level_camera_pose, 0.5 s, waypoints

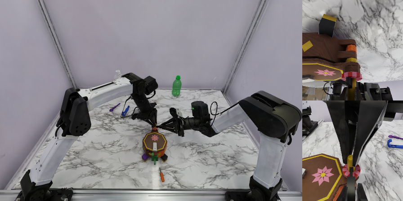R 71 554 465, -97 24 4, 4 1 100, 9. L 21 537 469, 44 87 -22, 42 2 91, 11. Camera 659, 1 64 77, 100 -1 0
R518638366403524504504501600009 L505634367544587478542502591011

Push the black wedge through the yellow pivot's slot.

R518638366403525505505501600028 L506634368545587479542500591030
